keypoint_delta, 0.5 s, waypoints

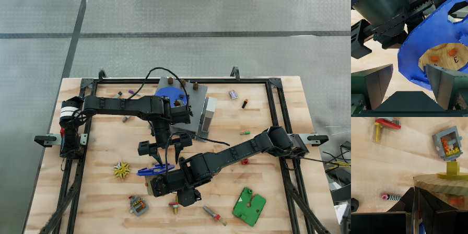R -30 894 160, -43 90 2, -85 -39 -34, 4. L -30 847 224, 17 70 -70, -98 7 -18, 48. Camera 1023, -1 90 43, 100 1 0

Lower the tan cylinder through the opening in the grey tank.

R500500500496498499504502502 L503511489495501500504501502
